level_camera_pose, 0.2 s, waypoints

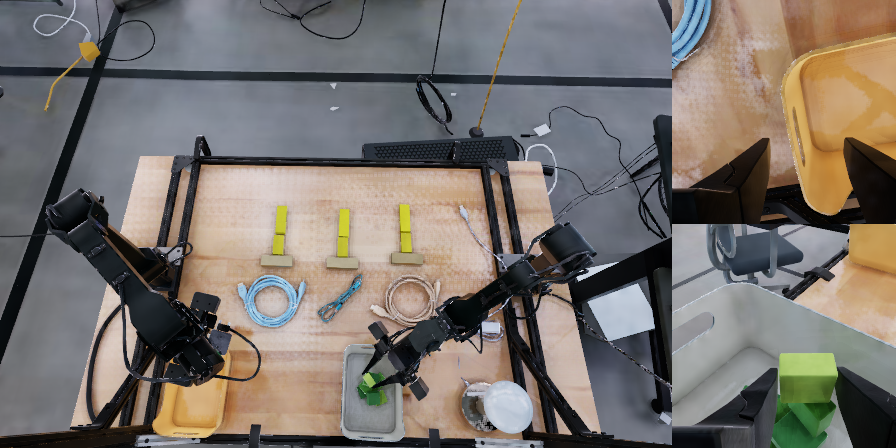R 86 953 58, -75 42 -50, -57 -3 82, 29. L -284 918 129, -1 100 1, -21 1 -98, 37. Camera 1043, 1 91 41, 100 -1 0
R521738264425542450443497582029 L429729282499600501479501402037

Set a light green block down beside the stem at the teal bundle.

R521738264425542449443497582014
